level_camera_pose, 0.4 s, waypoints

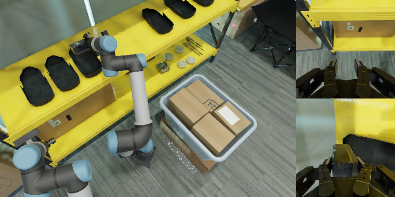R -350 795 844, -59 57 57, 35 82 -45, 47. L -486 885 273, -31 87 39, 78 0 63, 35. Camera 1503, 0 86 52, 100 0 0
R412699461441557557535582455047 L379721318469587539578500563035

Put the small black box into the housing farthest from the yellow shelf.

R405709472441557557535582455006
